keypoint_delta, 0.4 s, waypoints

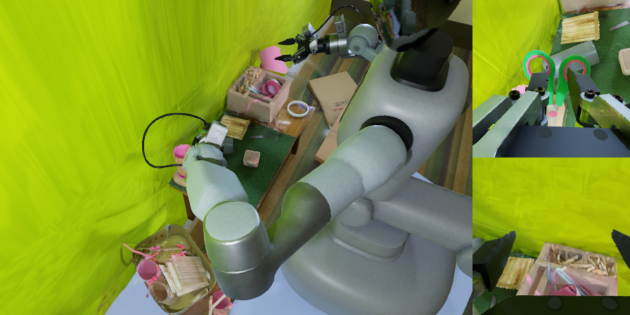R 146 755 1123, -94 28 20, 20 -1 98, 92. L -89 842 766, -5 60 80, 89 38 -23, 19. Camera 1042, 0 77 64, 100 0 0

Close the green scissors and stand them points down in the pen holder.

L461501489488443536511460521
